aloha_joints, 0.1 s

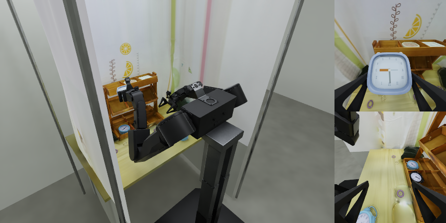R joints -49 39 53 -69 -51 64 17, 588 -127 233, 8 90 -42, 100 -9 0, 99. L joints 39 -6 -21 107 7 17 -71, 672 114 419, 94 -13 -31, -14 -99 0, 89. Torso joints 40. Base. Camera -352 649 1045, 63 -54 -56, -65 -76 0
[0.675, -0.106, -0.366, 1.870, 0.117, 0.298, -1.231, 0.89, -0.860, 0.680, 0.918, -1.197, -0.895, 1.121, 0.291, 0.99, 0.040, 0.000, 0.000, 0.000]

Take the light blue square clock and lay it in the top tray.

[0.810, -0.071, -0.366, 1.720, 0.112, 0.305, -1.259, 0.70, -0.860, 0.680, 0.918, -1.197, -0.895, 1.121, 0.291, 1.00, 0.040, 0.000, 0.000, 0.000]
